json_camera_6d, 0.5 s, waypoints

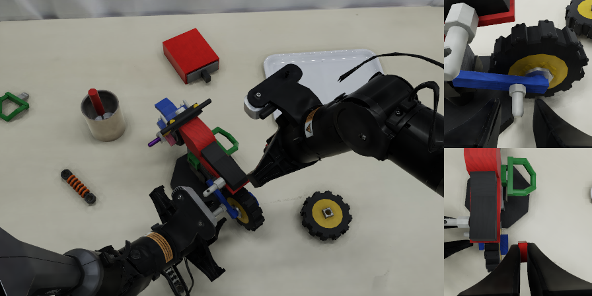R 75 3 602, -32 17 93, 73 -58 36, 6. L -17 113 703, 55 -24 80, 60 78 -18, 29. Camera 737, 4 -47 -88
{"right": {"position": [0.075, 0.003, 0.602], "rotation": [-0.599, -0.798, -0.058, 0.734, -0.577, 0.357], "gripper": 0.006}, "left": {"position": [-0.017, 0.113, 0.703], "rotation": [0.580, -0.579, -0.573, 0.603, 0.778, -0.175], "gripper": 0.029}}

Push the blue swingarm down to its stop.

{"right": {"position": [0.075, 0.003, 0.602], "rotation": [-0.599, -0.798, -0.059, 0.735, -0.577, 0.356], "gripper": 0.000}, "left": {"position": [-0.035, 0.127, 0.677], "rotation": [0.656, -0.513, -0.553, 0.518, 0.839, -0.164], "gripper": 0.030}}
